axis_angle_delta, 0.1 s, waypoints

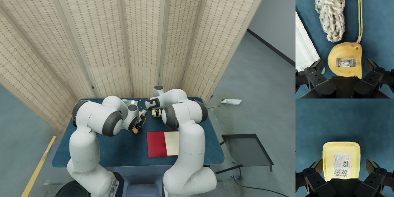R 597 -102 56, -2 -1 -100, -100 -4 2, 85. L 424 93 24, 1 2 -100, -47 -88 -2, 85. Camera -112 -48 1077, 65 3 -76, 6 -100 0

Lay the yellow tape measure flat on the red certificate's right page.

right position: 0.6 0.3 -1.0; rotation: 0.81 -0.58 -0.07 1.7; gripper: 3.2
left position: 0.5 -0.6 0.0; rotation: -0.84 0.31 -0.44 1.2; gripper: 3.1
